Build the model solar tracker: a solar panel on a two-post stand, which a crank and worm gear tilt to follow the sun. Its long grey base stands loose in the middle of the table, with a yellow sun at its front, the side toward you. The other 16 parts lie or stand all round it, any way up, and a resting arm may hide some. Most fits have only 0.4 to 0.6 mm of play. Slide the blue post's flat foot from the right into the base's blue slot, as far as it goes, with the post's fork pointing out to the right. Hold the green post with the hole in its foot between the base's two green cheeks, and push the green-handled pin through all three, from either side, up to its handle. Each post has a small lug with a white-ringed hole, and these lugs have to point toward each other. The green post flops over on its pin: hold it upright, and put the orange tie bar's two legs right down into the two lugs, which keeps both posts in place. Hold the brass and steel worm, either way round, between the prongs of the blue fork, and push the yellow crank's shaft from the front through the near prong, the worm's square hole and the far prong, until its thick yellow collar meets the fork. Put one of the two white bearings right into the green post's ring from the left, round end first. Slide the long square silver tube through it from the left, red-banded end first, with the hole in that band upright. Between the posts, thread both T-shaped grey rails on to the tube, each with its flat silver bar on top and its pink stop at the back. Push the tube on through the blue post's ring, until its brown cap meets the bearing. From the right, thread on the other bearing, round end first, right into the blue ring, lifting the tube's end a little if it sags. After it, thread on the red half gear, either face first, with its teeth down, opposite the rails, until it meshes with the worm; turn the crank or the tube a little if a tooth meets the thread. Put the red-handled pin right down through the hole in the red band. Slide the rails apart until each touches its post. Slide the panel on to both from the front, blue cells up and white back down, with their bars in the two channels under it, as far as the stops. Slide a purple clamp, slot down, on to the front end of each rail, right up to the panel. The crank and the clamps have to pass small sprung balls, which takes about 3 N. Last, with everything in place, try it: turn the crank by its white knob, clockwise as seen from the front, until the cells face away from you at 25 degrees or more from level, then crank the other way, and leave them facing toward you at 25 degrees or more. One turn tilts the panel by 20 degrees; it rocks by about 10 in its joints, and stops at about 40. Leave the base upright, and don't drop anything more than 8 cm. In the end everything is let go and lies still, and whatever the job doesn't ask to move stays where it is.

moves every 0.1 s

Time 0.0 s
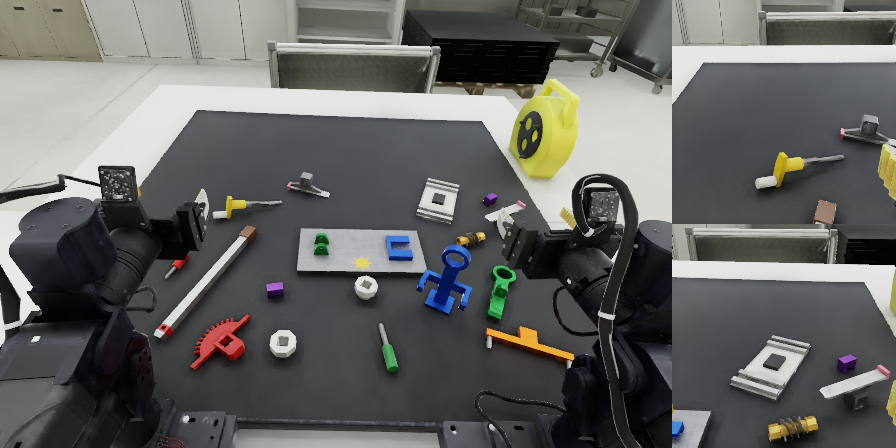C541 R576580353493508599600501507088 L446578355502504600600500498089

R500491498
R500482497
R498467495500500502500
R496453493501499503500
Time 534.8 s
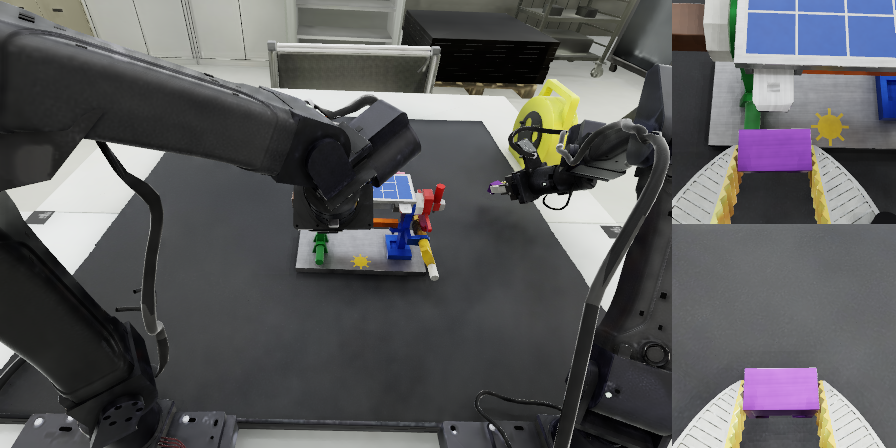C541 R600620425458563566584500554027 L504589359501574567600497502028

L499506501498502503490
L499505501498502503490
L499505501499502503490
L500504502
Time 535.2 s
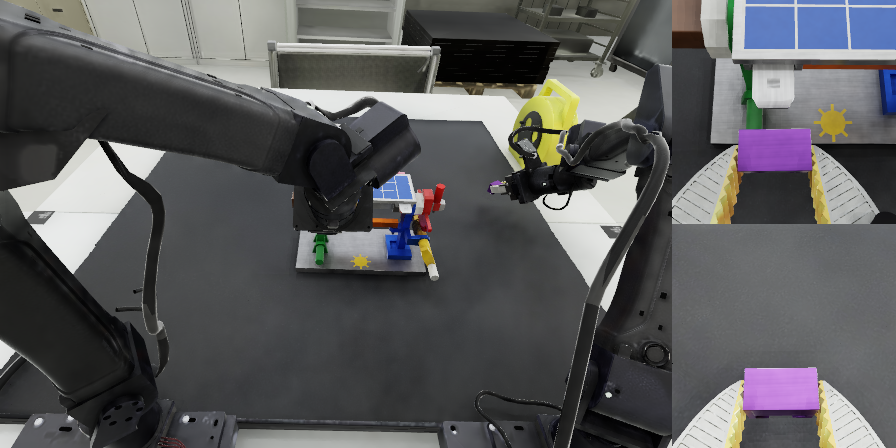C541 R600620425458563566584500554027 L504590359500575566600499500028

L500502502
hold
hold
hold
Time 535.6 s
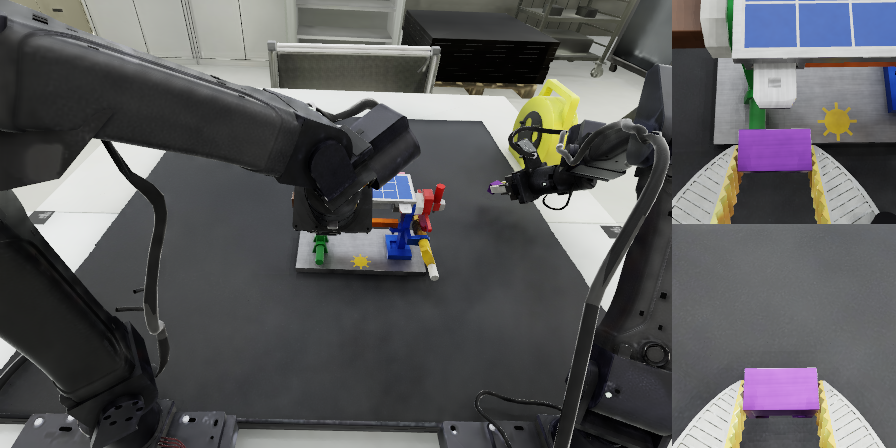C541 R600620425458563566584500554027 L504591359500575566600501499028

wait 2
L501499503
L501499506
L500500507501500499490
L500500507
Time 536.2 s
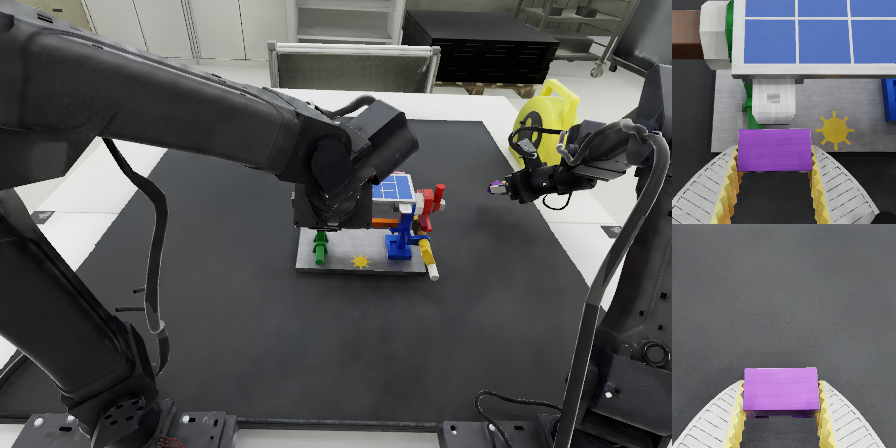C541 R600620425458563566584500554027 L504590361500575567600500500028

L500501504
L499502501
hold
hold
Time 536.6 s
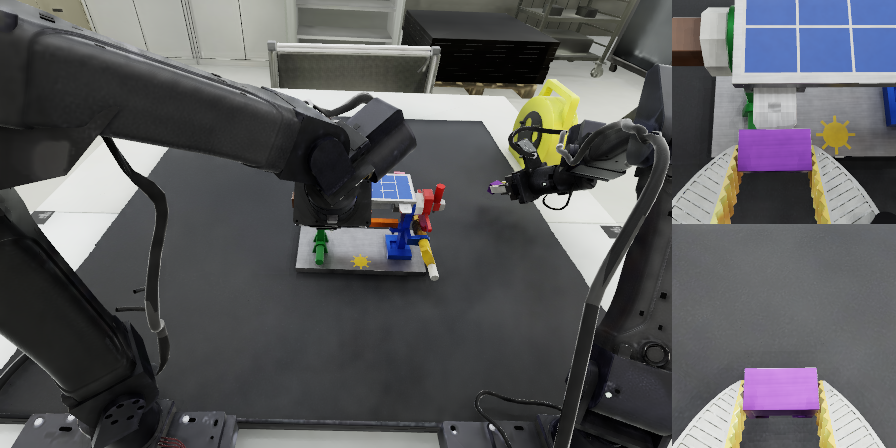C541 R600620425458563566584500554027 L504590362500575567600500500028

hold
L500501500
L500501501
L499501502
L500501503
L500501504
L501501504
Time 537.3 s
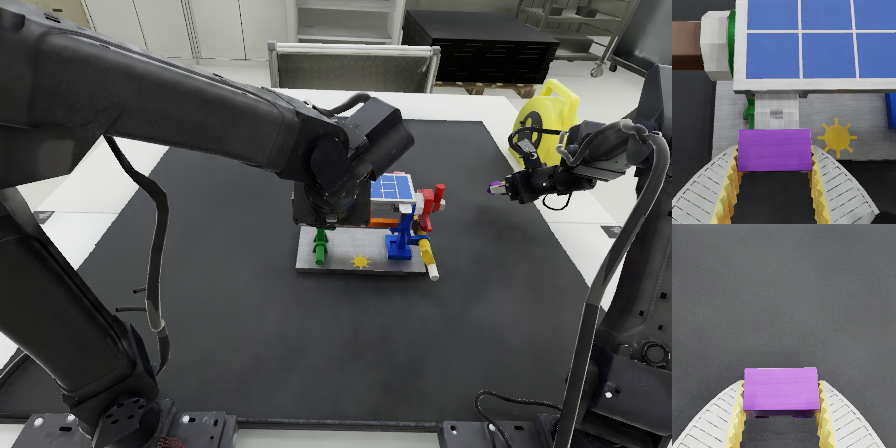C541 R600620425458563565584500554027 L504591363500575566600500500028

L501499503
hold
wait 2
L501500502
L500500503
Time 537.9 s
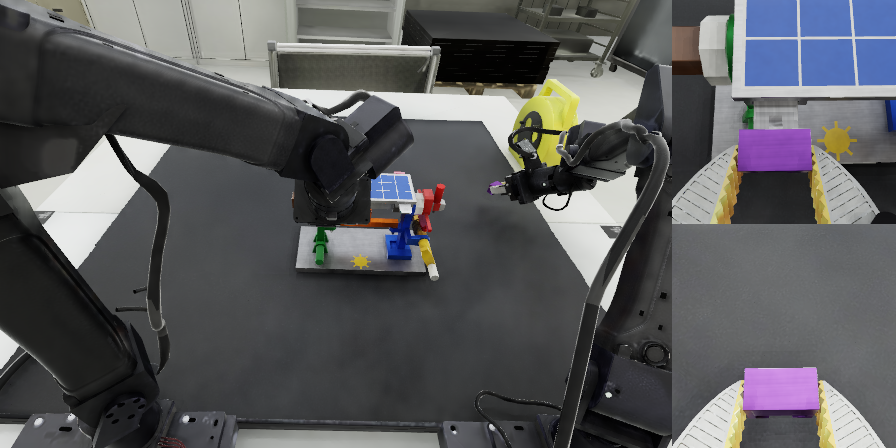C541 R600620425458563565584500554027 L504591363500575566600500499028

L499500504501499500490
L498500505
L498500506501499501490
L497499507501498501490
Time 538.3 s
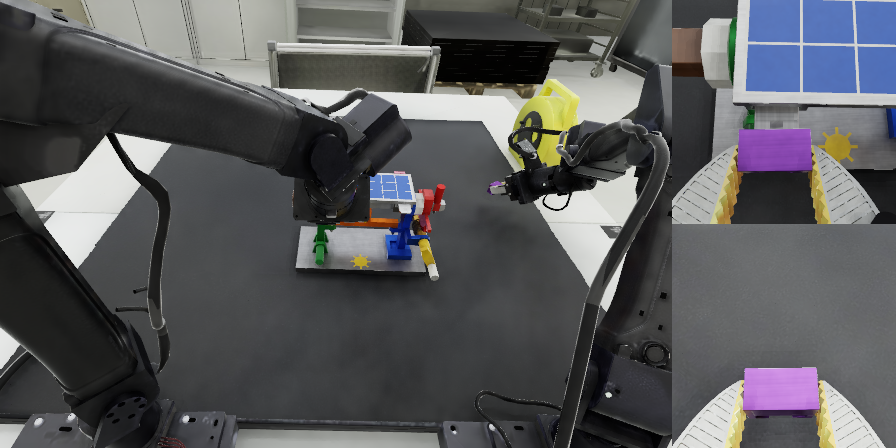C541 R600620425458563565584500554027 L504591365500574567600500500028

L498499507
L497499508
L497499507
L498499506
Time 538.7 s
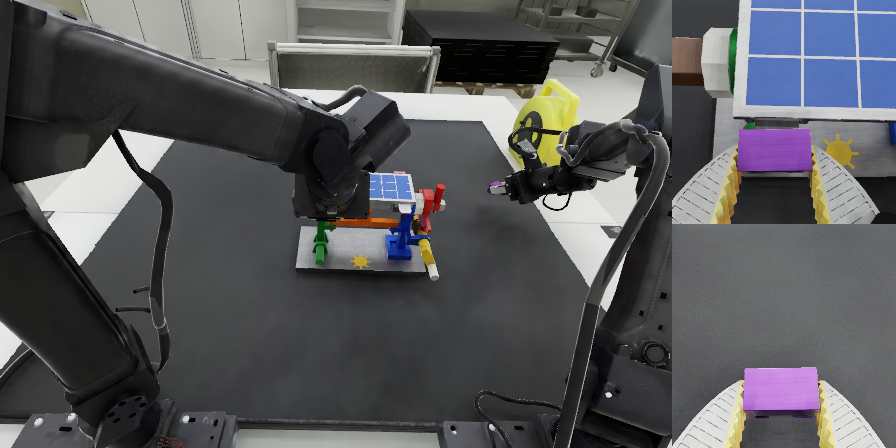C541 R600620425458563565584500554027 L504591366500575567600500501028

L498500506
L498500506
L499500504
L499500503500500501490
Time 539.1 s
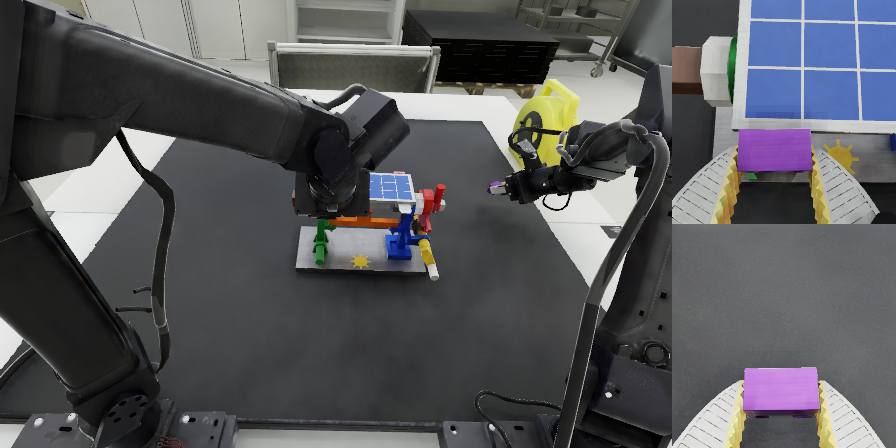C541 R600620425458563565584500554027 L504591367500574567600500501028

L500500501
L500500500
hold
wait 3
R499487504 L500500500500500500523
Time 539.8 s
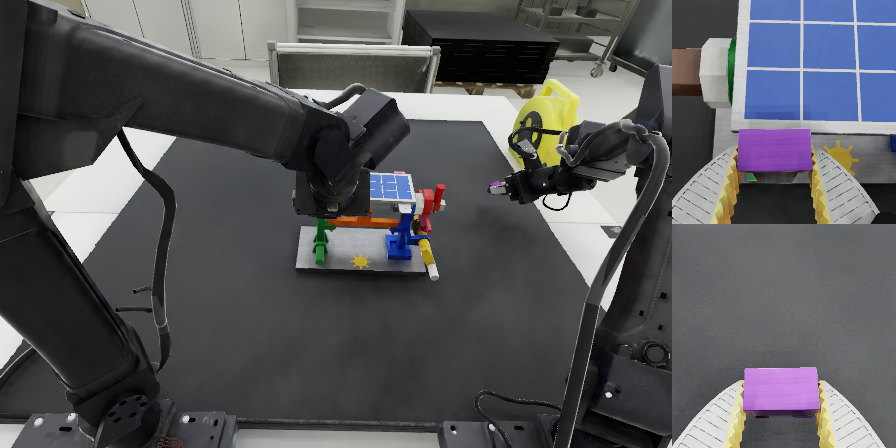C541 R600620424458563565584501554027 L504591368500574567600500501029

R499475507 L500500500500500500523
R495459512500501499490 L500501500500500500519
R491443519502502498490 L500501499
R487436520504502497490
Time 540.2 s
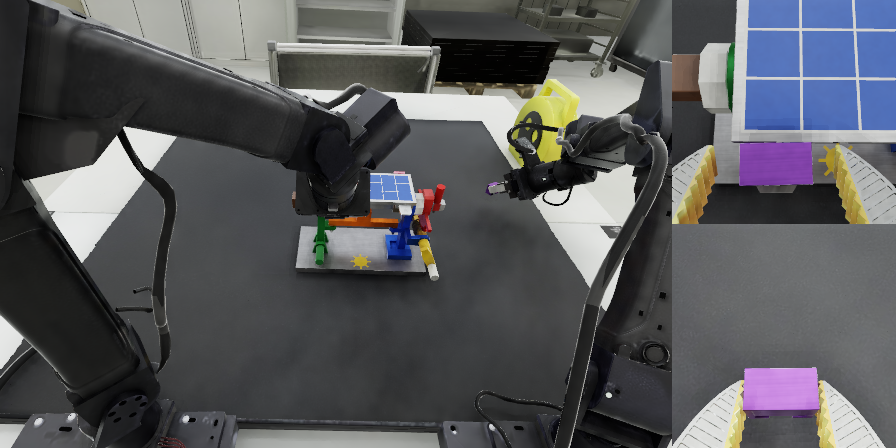C541 R597618423456568558584509553027 L504591368500574567600500501049

R480431518504503495490 L500496496
R477429515504504495490 L500493492
R475430512503504495490 L500489489
R473435508503505495490 L500484488
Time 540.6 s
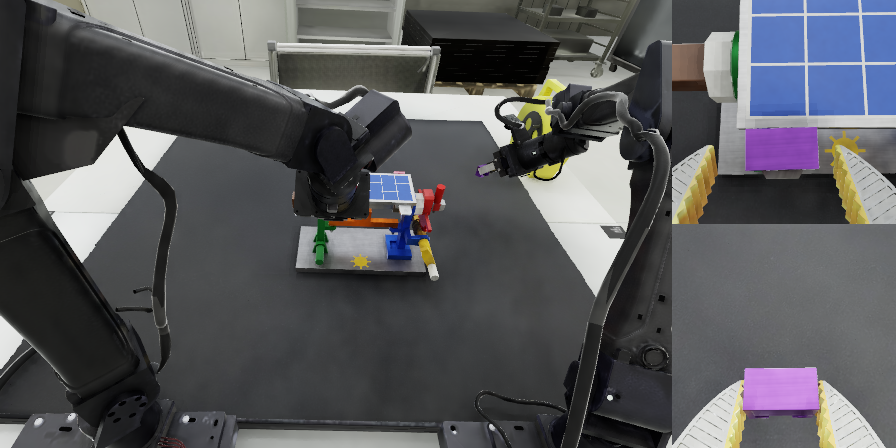C541 R589608424456571555584511552027 L503591366498576565600503500049

R472440505502506494490 L499479489502499497500
R470443502502507494490 L498475489503499496500
R470445499502508494490 L488474494503499494500
R470446497502508494490 L478474498503499494500
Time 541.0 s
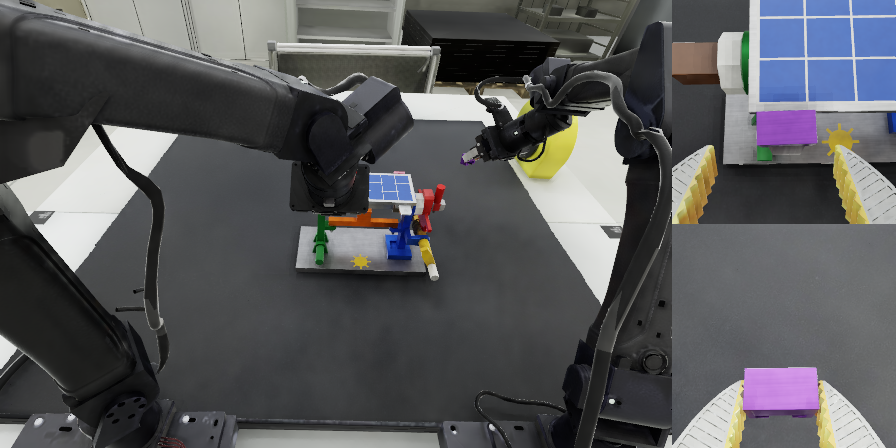C541 R578599422460576552586512550027 L503586363499575566600502499049

R470448494502509494490 L471477499501500494500
R471452491502509494490 L462484497500502496500
R471455488502510495490 L459492494499505498500
R472458485502510495490 L458493493500507498500
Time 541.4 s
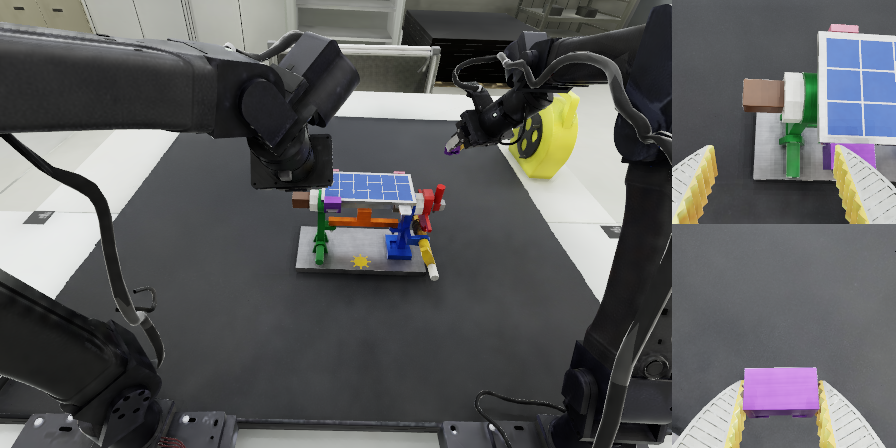C541 R566591417465580550588510545027 L492577365503572569600493502049

R483467489502509496490 L473497494499507499500
R483472485502509495490 L476498492501508499500
R482475480501510495490 L472499491503508500500
R475473474501510494490 L464496490505508499500
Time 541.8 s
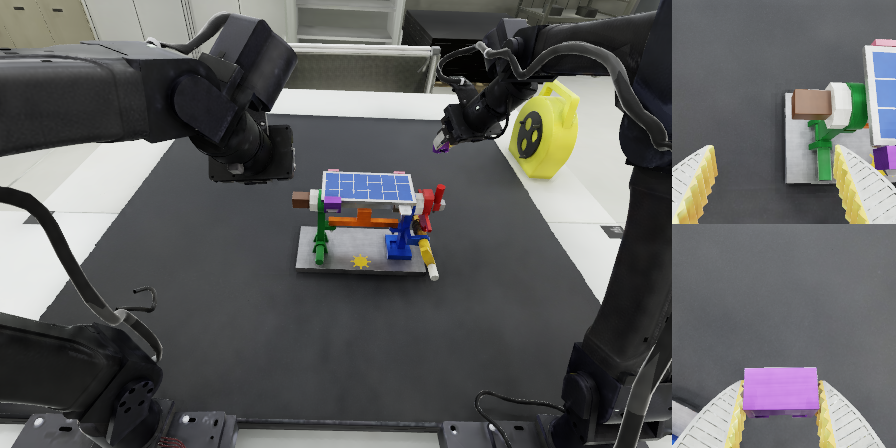C541 R558587412471582548591509540027 L480573365507570571600491499049

R473469472503511494490 L470494490506509499500
R476469471504512494490 L478498489505510501500
R480472470504513494490 L483502489504510502500
R483475469505514495490 L492506491502508502500
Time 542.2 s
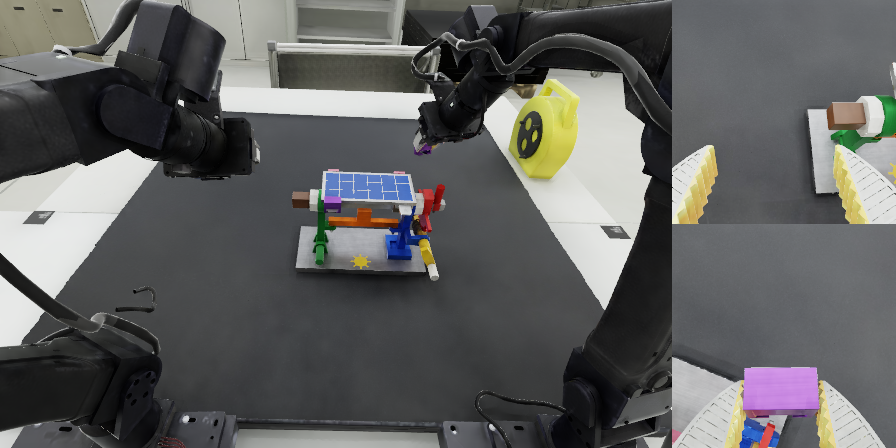C541 R545582400478585548594505535027 L468568363510562577599490495049

R485477468506514495490 L499507493500507501500
R486477467506514495490 L504508495499505500500
R488478466508515495490 L503510496498504500500
R490480465510515496490 L502510496
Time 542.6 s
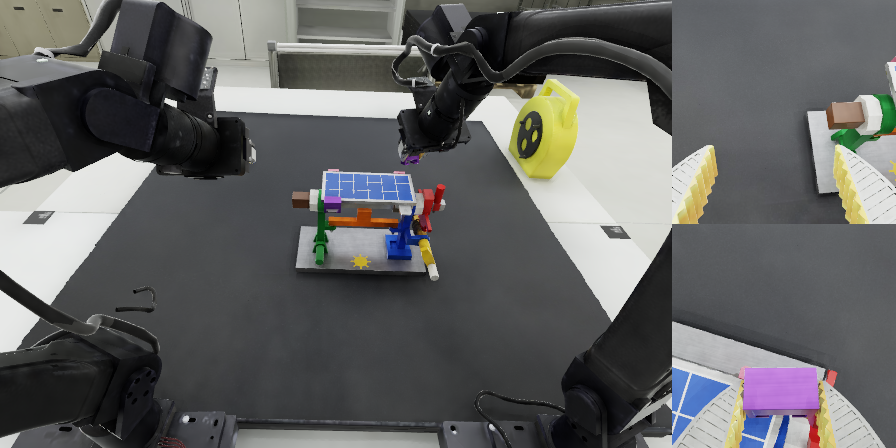C541 R537581388486585550596500527027 L468567362513561578599491491049

R492481464511516497490 L502510496
R495481466514516498490 L501507497
R497483467516517499490 L501503498
R499484467518517500490
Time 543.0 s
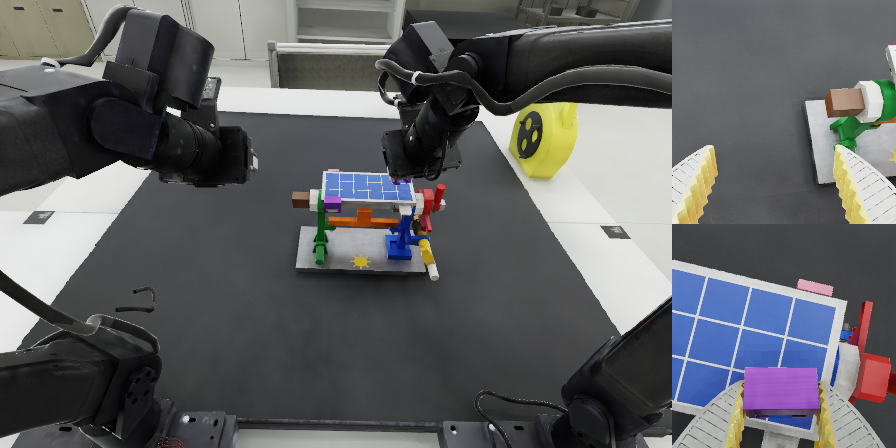C541 R531582373494582556598494519027 L469570361514563576599491489049

R502489467519517502490
R506492468520517504490
R509494470520517505490
R509490484517514504490
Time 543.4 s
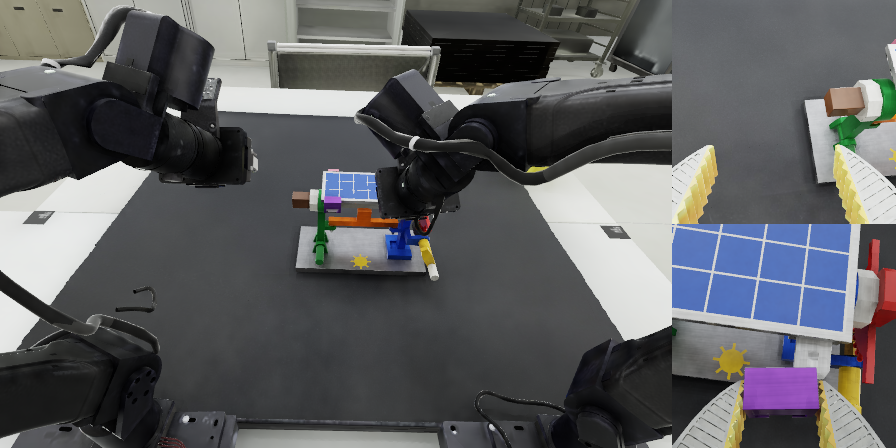C541 R530585361498575566599494511027 L469570361514563576599491489049

R511494493516513505490
R511498498515511505490
R511502495514509504490
R509499497513507504490
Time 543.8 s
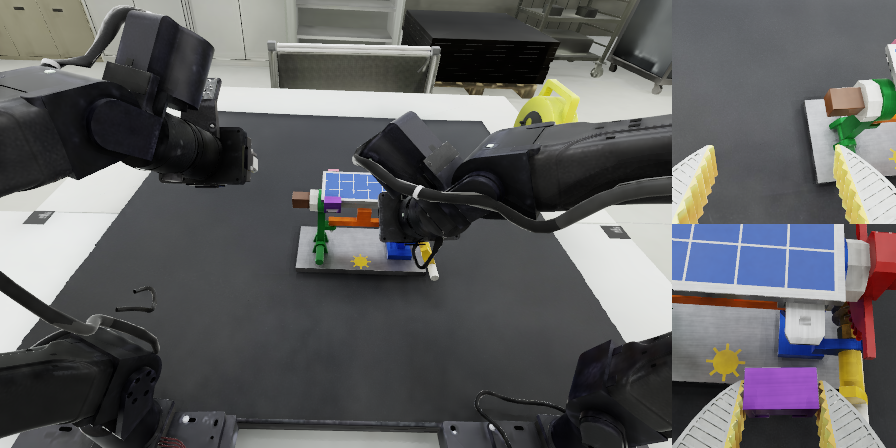C541 R531590358500569572600496503027 L469570361514563576599491489049

R508494499511506503490
R508491503509506502490
R506489507509505502490
R506490509508504503490
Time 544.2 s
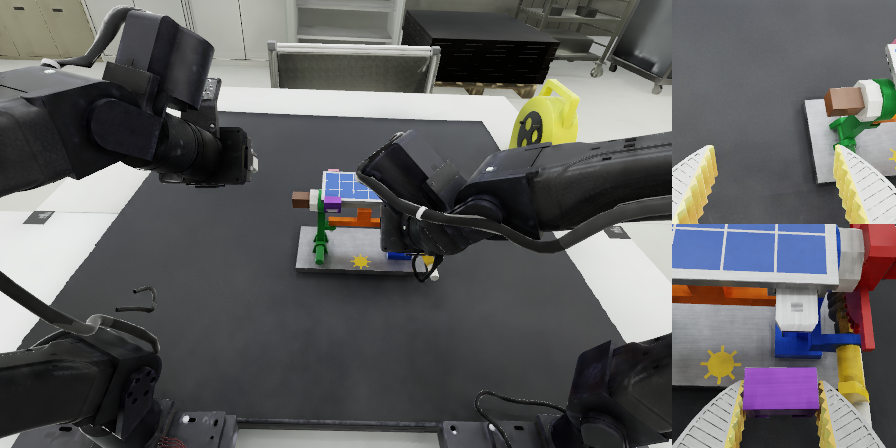C541 R532593357501566575600498500027 L469570361514563576599491489049

R507492509507504502490
R507494509506504500490
R508494510506504500490
R508494509506503499490
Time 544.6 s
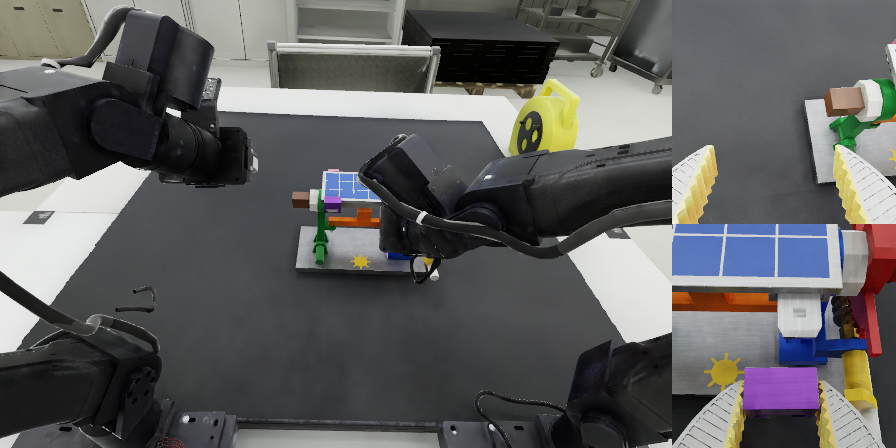C541 R532594358500564577600501500027 L469570361514563576599491489049

R508493507505503499490
R507491506505503499490
R506490506505503499490
R506490506505503499490
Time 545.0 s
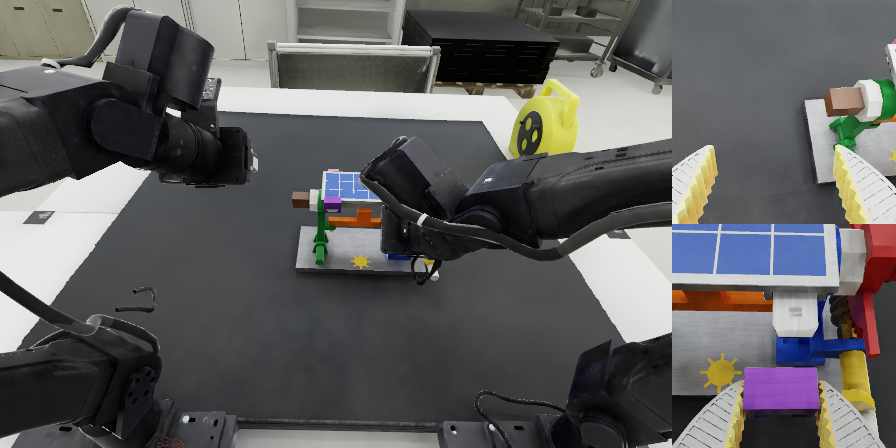C541 R532594359500564577600500500027 L469570361514563576599491489049

R506490506505503499490
R506491505504503499490
R504492503503502500490
R502494502
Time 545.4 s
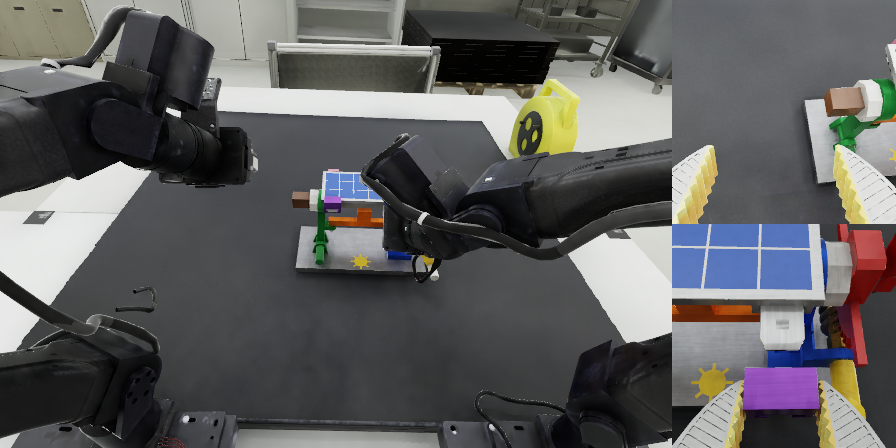C541 R534593360503562578600499498027 L469570361514563576599491489049

R501495501
R500496501
hold
hold
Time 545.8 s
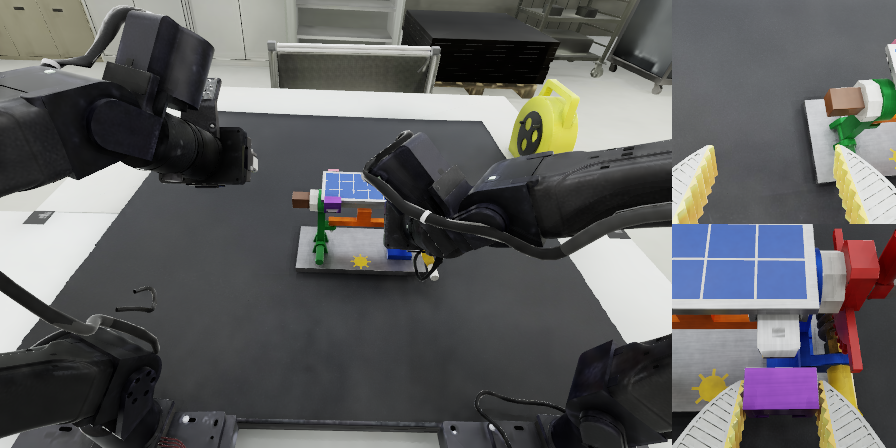C541 R534592360503561579600499497027 L469570361514563576599491489049

hold
R499499502
R499499504502500500490
R499499505
R500501505501499499490
R501503503
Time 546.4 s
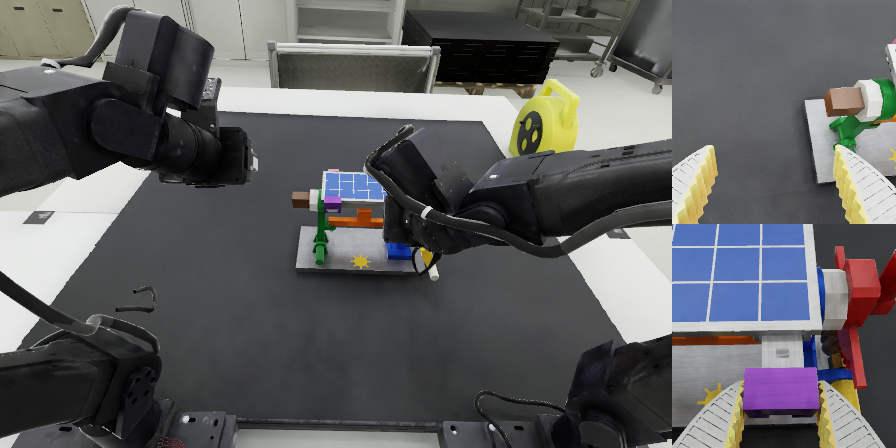C541 R534590362502559581600501497027 L469570361514563576599491489049

R501504500
R500505499
R500505499
R500505499
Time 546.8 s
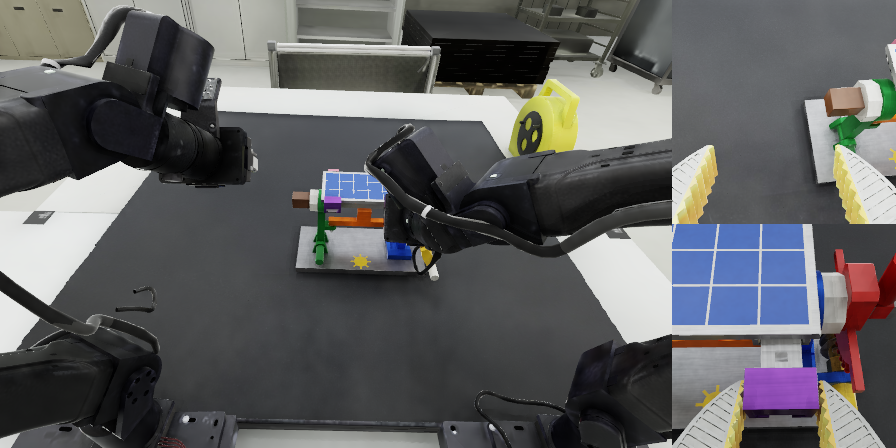C541 R534590362502558581600500497027 L469570361514563576599491489049

R500505499
R500505499
R500505499
R500505499
R500504499
R500502499
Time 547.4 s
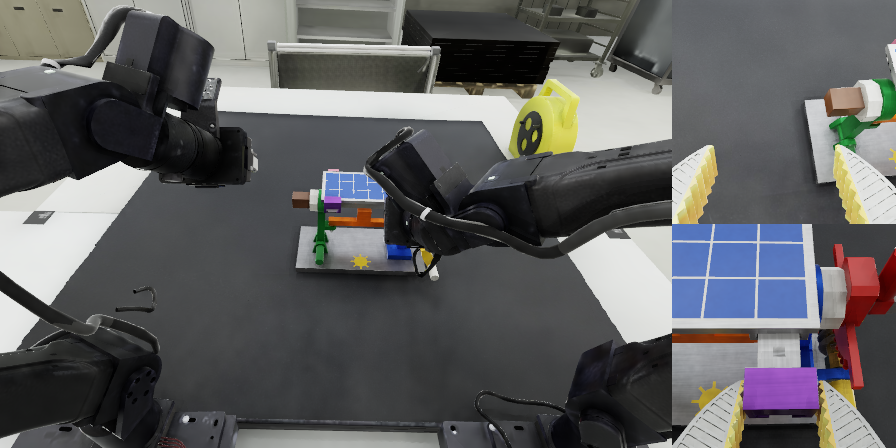C541 R534591362502559581600499497027 L469570361514563576599491489049

R499501500
hold
hold
R499501501
R500501502
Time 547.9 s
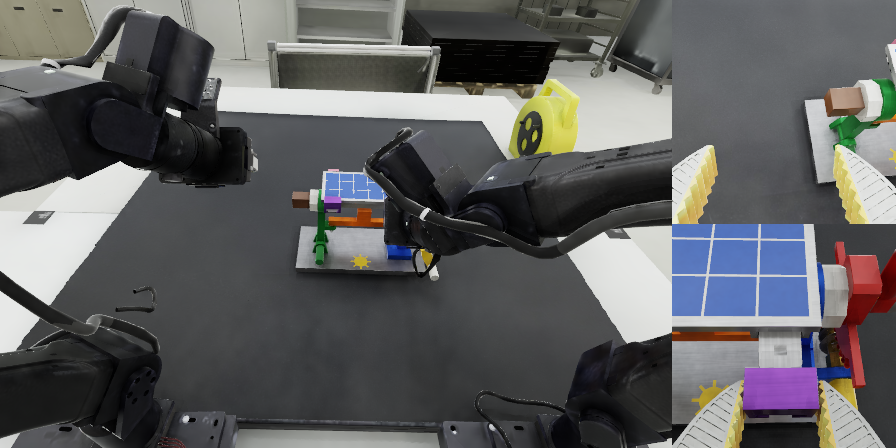C541 R534591362502559580600499498027 L469570361514563576599491489049

R500501503
R500500503
R500500503
R499499503
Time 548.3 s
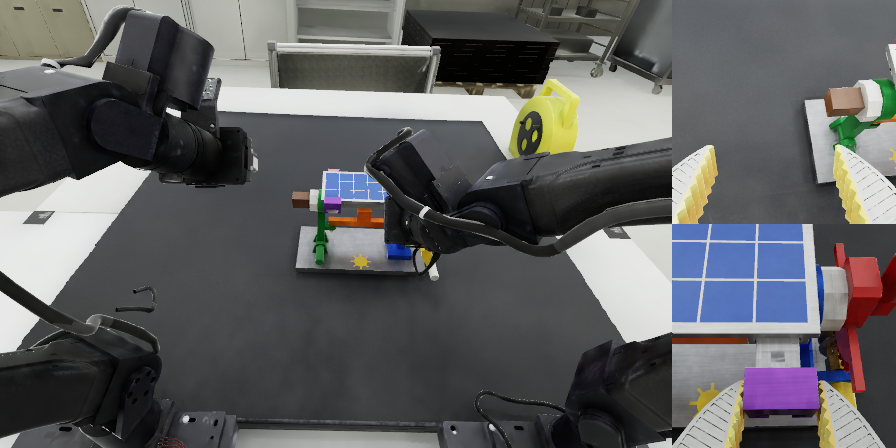C541 R534592363502560580600499498027 L469570361514563576599491489049

R499498503
R499498503
R498498502
R499498502
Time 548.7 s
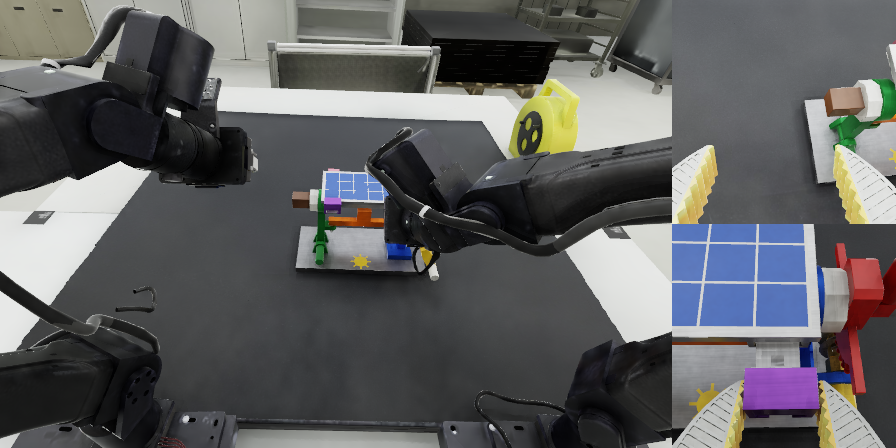C541 R534592363502560580600499498027 L469570361514563576599491489049

R499498502
R499498502
R499498502
R499498501
R499498501
R499498501
R499498501
R499498501
R499498501
R499498501
R499498501
R500498501
R500498500
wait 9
R500498502502500501490
R500498503
R501499504
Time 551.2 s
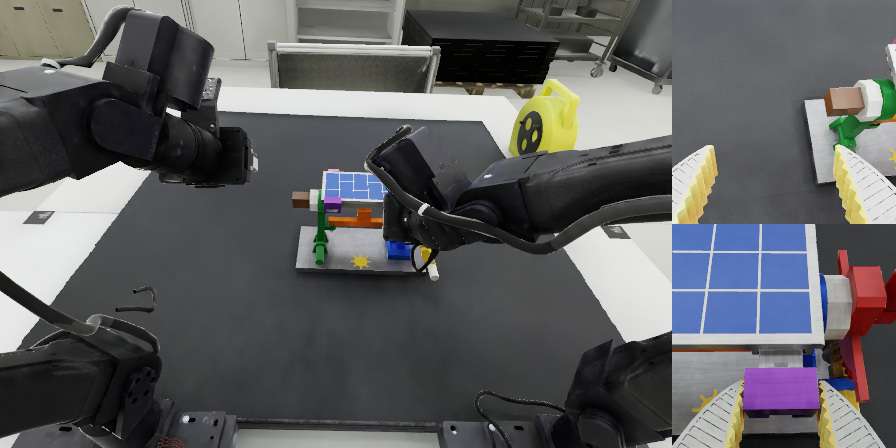C541 R534591364502559581600500498027 L469570361514563576599491489049

R502500504502501500490
R502501504
R502501505
R503502505
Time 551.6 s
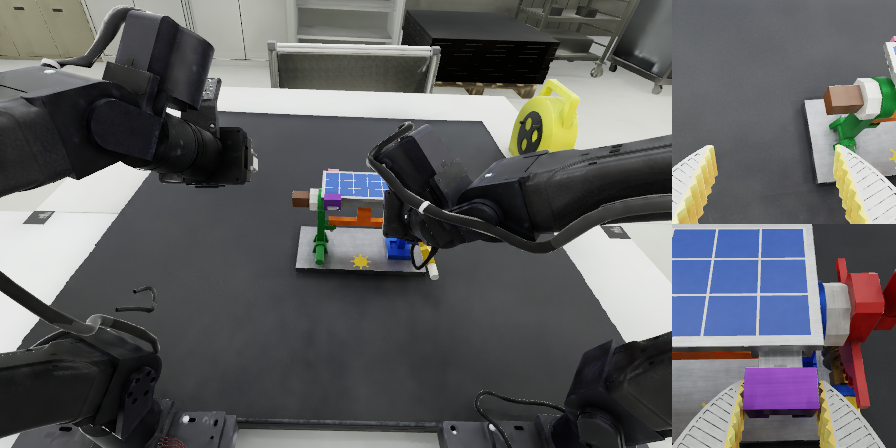C541 R534591365502558582600501497027 L469570361514563576599491489049

R503503506
R502503506
R501504506
R501504506
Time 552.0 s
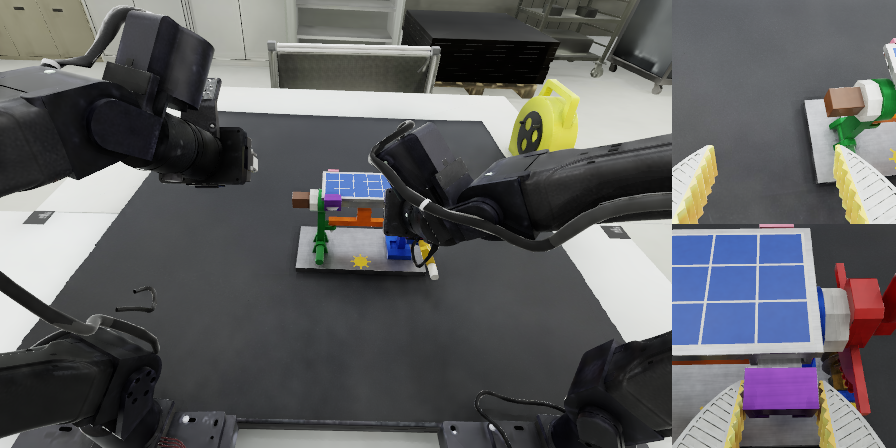C541 R534591366501558582600501497027 L469570361514563576599491489049

R501503506
R501502505
R500503505
R499503504
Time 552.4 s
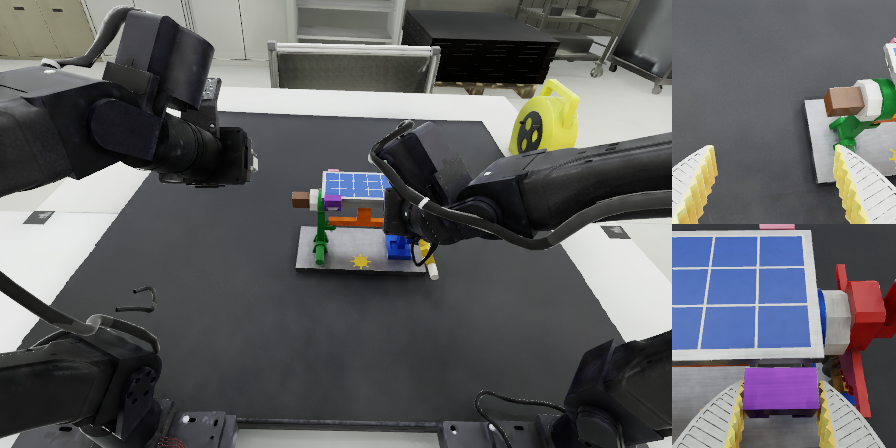C541 R534591367502558582600501498027 L469570361514563576599491489049

R499503503500500499490
R499502503
R499502503
R499502502
R499502502
R499502502
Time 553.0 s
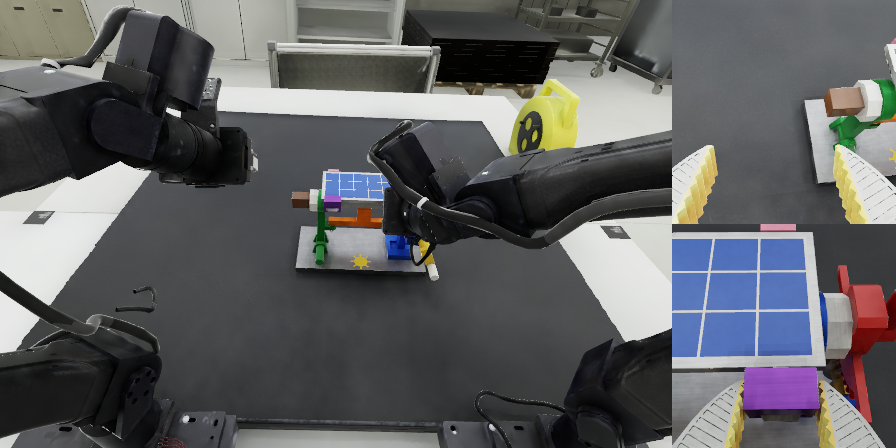C541 R534591367502558582600501497027 L469570361514563576599491489049

R499502502
hold
hold
hold
R500500500500500500521
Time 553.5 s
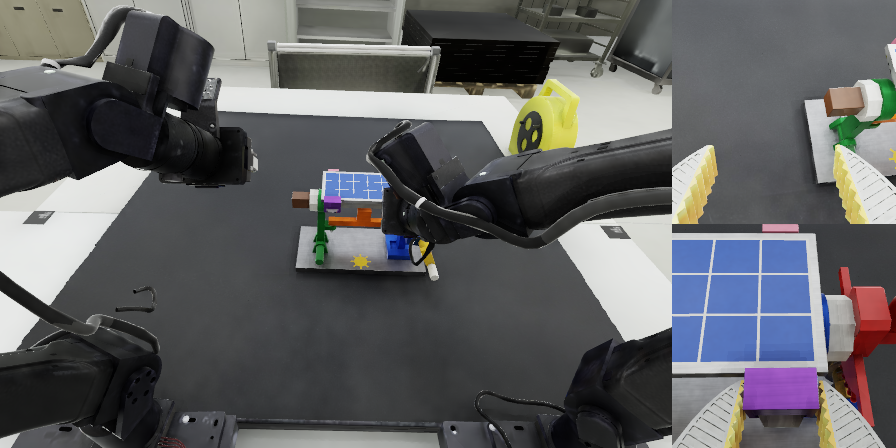C541 R534591368502558582600500498028 L469570361514563576599491489049

R500500500500500500521
R500500500500500500518
hold
R500496494
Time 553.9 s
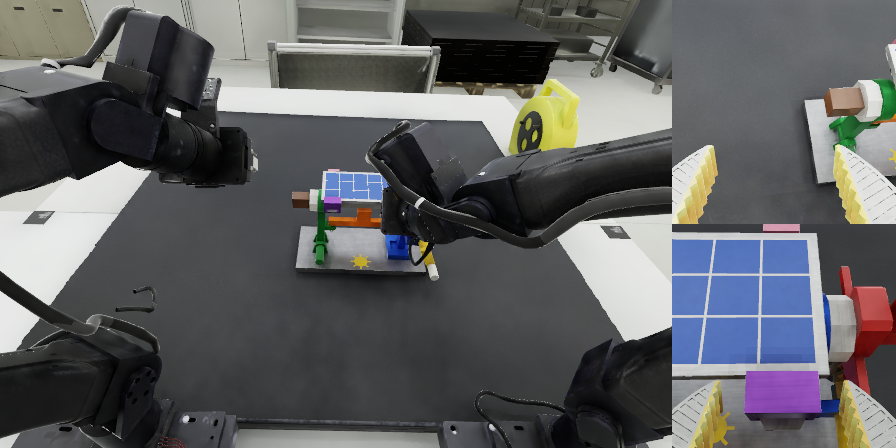C541 R534591368502558582600500498047 L469570361514563576599491489049

R500492488
R501489482
R500485479
R507498479501501504500
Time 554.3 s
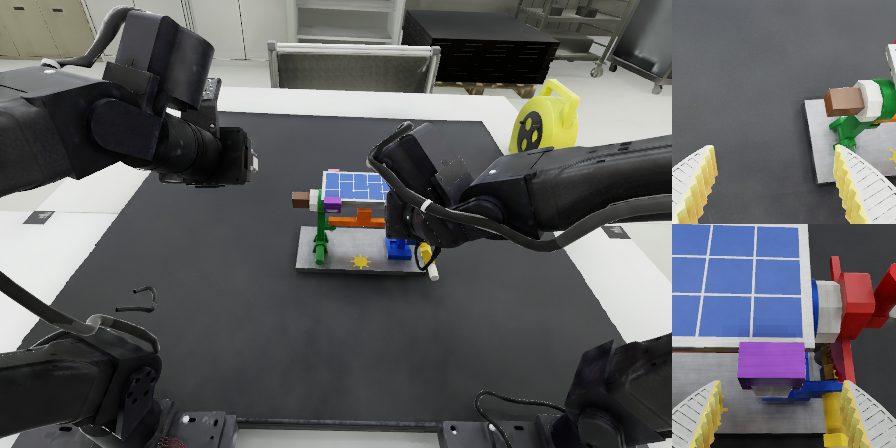C541 R535589363503558581600499498047 L469570361514563576599491489049

R515512480500501504500
R522531478497501501500
R523543477495500500500
R523546478495500500490
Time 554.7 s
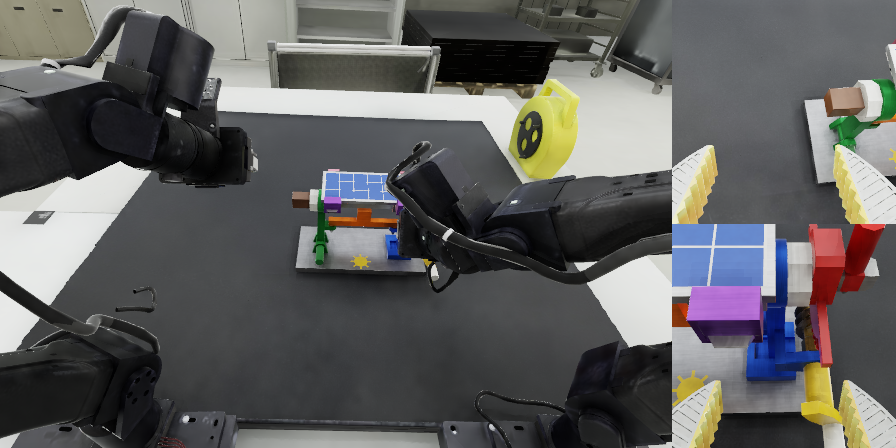C541 R540596359502558581600501497045 L469570361514563576599491489049

R521544479495499500490
R516534483495499500495
R515530485495500500500
R513527487496500501500
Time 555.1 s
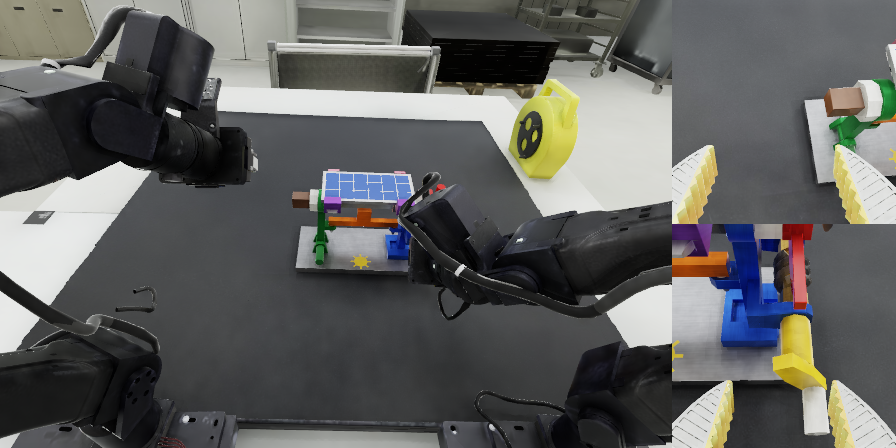C541 R544604355502560580600501498038 L469570361514563576599491489049

R514527486496500501500
R513525487495499500500
R511522488495499500500
R509519490496499500500
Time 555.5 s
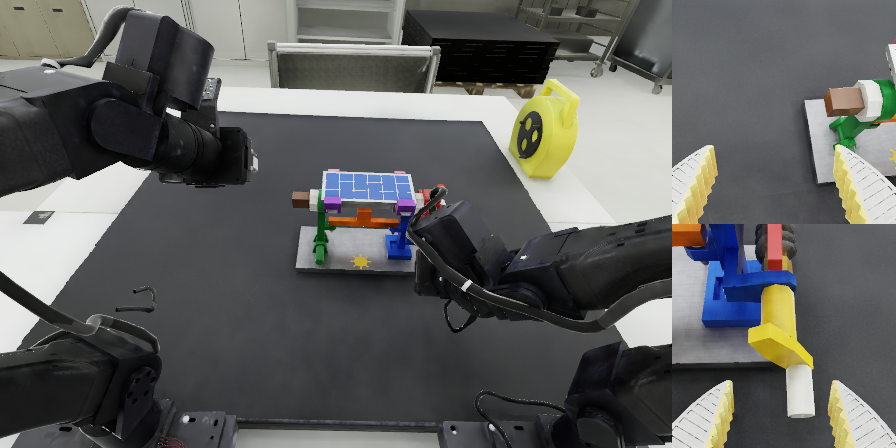C541 R546609354501561579600502497038 L469570361514563576599491489049

R508519490497499500500
R509520490496499499500
R510522490495499498500
R510522490495499498500
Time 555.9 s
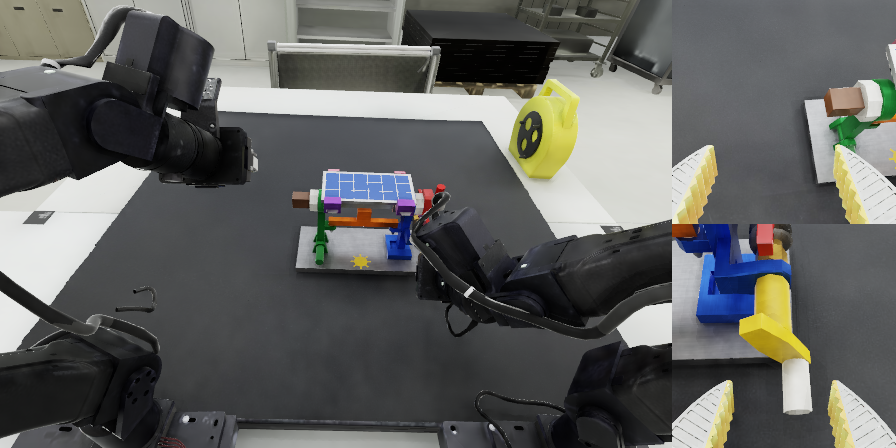C541 R547611354501561579600503497038 L469570361514563576599491489049

R509519490496499498500
R508516490496499498500
R507514491496499498500
R507513491496499498500
R506513491496499498500
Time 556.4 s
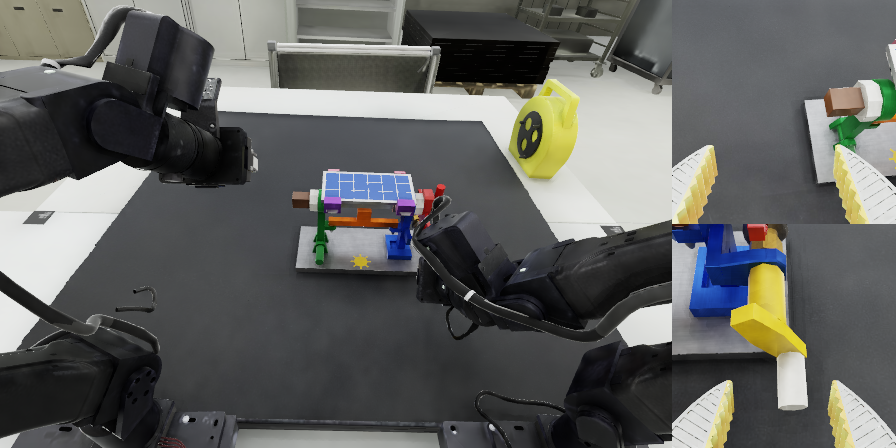C541 R548613353501562579600503497038 L469570361514563576599491489049

R506513491497498498500
R505510493497499499500
R503506495
R501502498
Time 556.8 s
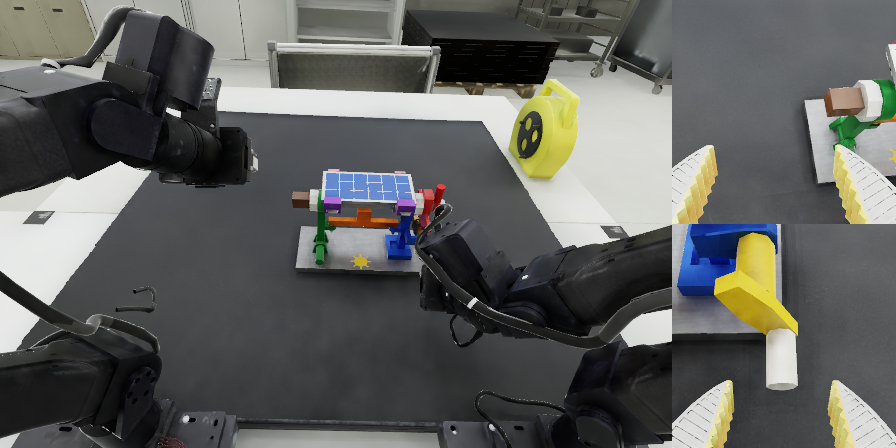C541 R549615351501564577600502498038 L469570361514563576599491489049

R501501498
hold
hold
hold
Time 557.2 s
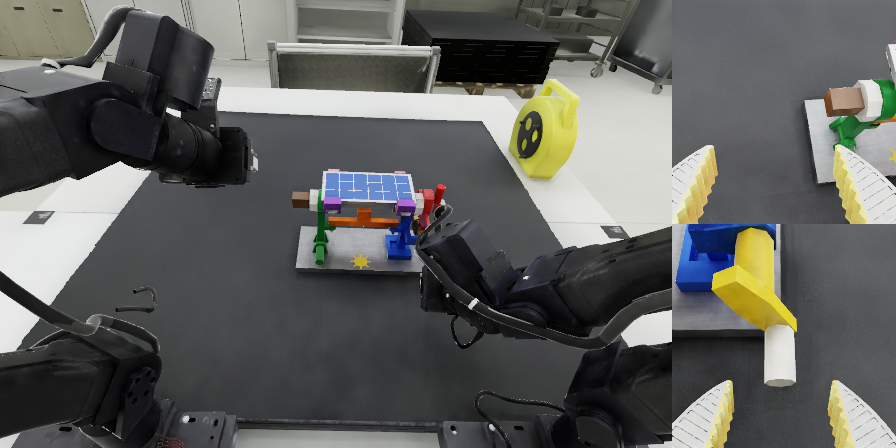C541 R549616351501564577600501498038 L469570361514563576599491489049

hold
hold
R500504505501500500494
R500508510501500500494
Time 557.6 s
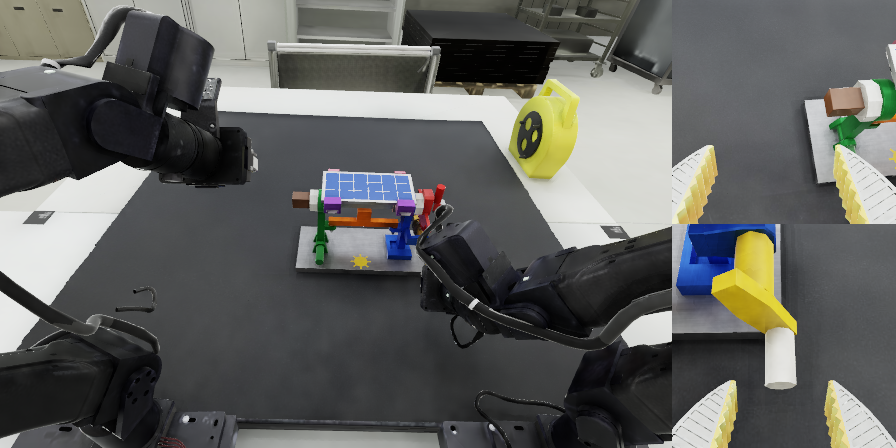C541 R549616352501563578600503497034 L469570361514563576599491489049

R500511511
R500510506
R499508506
R499506507
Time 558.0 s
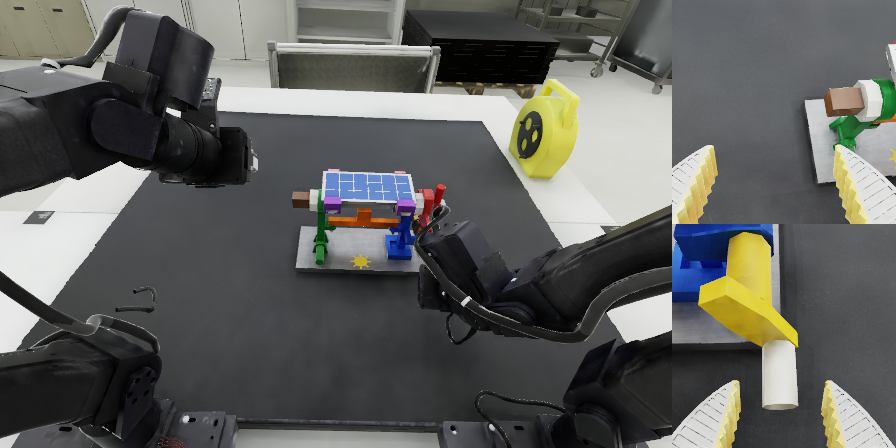C541 R549618354501563578600502497033 L469570361514563576599491489049

R500507507
R499507507
R499507507
R499506506
